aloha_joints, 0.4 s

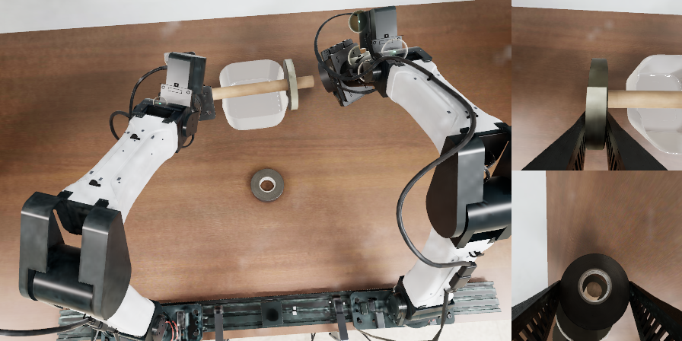R joints 6 116 86 -28 -13 73, 502 -162 103, 49 27 -83, -75 -35 -56, 76. L joints -17 104 71 -21 -14 -17, 457 153 115, 62 6 -79, 8 -100 -1, 17. Camera 60 30 791, 31 -1 -95, -7 -100 -1
[-0.295, 1.820, 1.238, -0.359, -0.248, -0.289, 0.18, 0.102, 2.022, 1.501, -0.493, -0.228, 1.276, 0.82]

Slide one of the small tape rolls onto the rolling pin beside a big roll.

[-0.304, 1.827, 1.250, -0.359, -0.253, -0.294, 0.00, 0.102, 2.022, 1.500, -0.493, -0.228, 1.276, 0.38]
